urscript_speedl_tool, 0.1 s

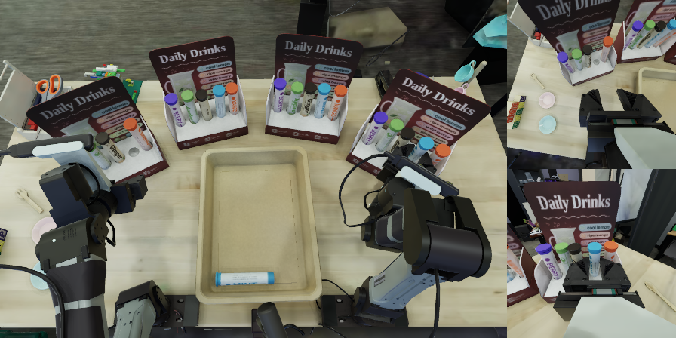R 416 724 387, 62 5 79, 79 1 -62, 26. L -316 658 281, -10 71 70, 99 1 14, 50. Camera 844, -1 90 43, 100 2 0

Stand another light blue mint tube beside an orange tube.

speedl(in_tool([-0.008, -0.001, 0.000, 0.00, -0.02, 0.02]), a=5) # right
rq_move(148) # right
speedl(in_tool([0.000, 0.000, 0.000, 0.00, 0.00, 0.00]), a=5) # left
rq_move(117) # left
